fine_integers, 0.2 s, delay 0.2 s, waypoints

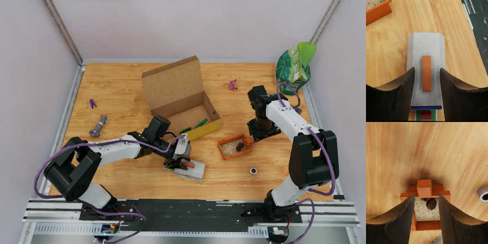R 280 -262 70, 6 -25 -97, -96 -27 1, 37. L 165 12 68, -23 -85 -47, -97 25 3, 35. Camera -162 10 956, 50 2 -87, 1 -100 -1
28024,-26236,7007,23646,-17902,3008,3655,16492,1153,6766,13328,-16964,7686,3512

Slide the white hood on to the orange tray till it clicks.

28055,-26247,6946,23593,-18000,2965,3710,16656,739,6401,13606,-17246,7787,3470
